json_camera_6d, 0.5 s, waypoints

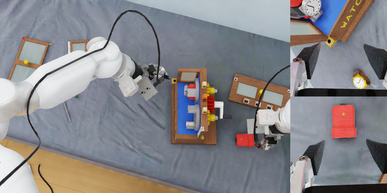R 360 129 1386, -15 31 94, 2 -95 31, 63. L 51 -38 1372, 55 19 81, -72 59 35, 64. Camera 1417, 0 -32 -95
{"right": {"position": [0.360, 0.129, 1.386], "rotation": [-0.988, -0.067, -0.136, 0.021, -0.949, 0.315], "gripper": 0.063}, "left": {"position": [0.051, -0.038, 1.372], "rotation": [0.412, 0.780, -0.470, -0.723, 0.594, 0.353], "gripper": 0.064}}

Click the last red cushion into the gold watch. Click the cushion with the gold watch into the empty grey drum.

{"right": {"position": [0.360, 0.129, 1.386], "rotation": [-0.989, -0.063, -0.136, 0.018, -0.950, 0.312], "gripper": 0.064}, "left": {"position": [0.013, -0.069, 1.421], "rotation": [0.068, 0.981, -0.183, -0.971, 0.107, 0.214], "gripper": 0.065}}
